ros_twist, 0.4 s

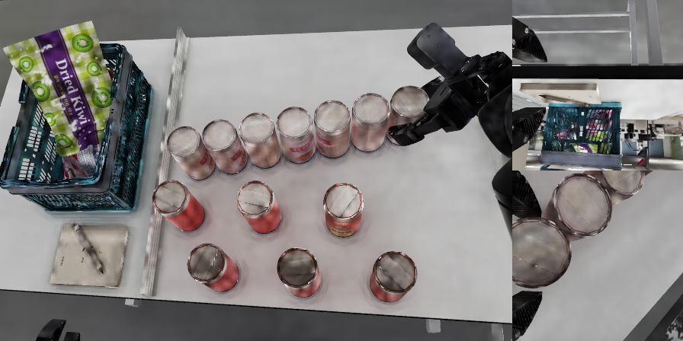R 574 -345 72, 32 41 -85, 79 -61 0, 84. L 183 289 32, 95 -4 -31, 31 -2 95, 54. Camera 145 -206 866, 38 16 -91, 3 -99 -16

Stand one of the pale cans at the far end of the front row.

right_twist: {linear: {x: 0.000, y: 0.005, z: -0.003}, angular: {x: -0.01, y: -0.01, z: -0.01}}
right_gripper: {position: 0.048}
left_twist: {linear: {x: 0.000, y: 0.000, z: 0.000}, angular: {x: 0.00, y: 0.00, z: 0.00}}
left_gripper: {position: 0.055}
